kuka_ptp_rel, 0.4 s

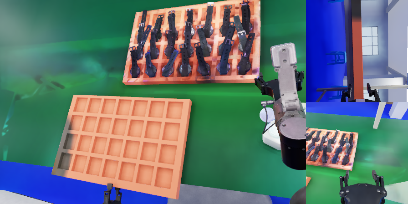R joints -7 18 0 -125 24 60 -8, 470 -235 179, 82 10 -57, 13 -99 2, 71. L joints 58 7 4 -83 -103 -5 -65, 134 274 16, 99 11 -1, 1 0 100, 49. Camera 147 -204 863, 31 39 -87, 14 -92 -36

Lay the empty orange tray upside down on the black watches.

L: PTP_REL {A1 -0.94, A2 0.83, A3 0.58, A4 -0.65, A5 -0.66, A6 -0.56, A7 1.43}
L: GRIP(44.8)
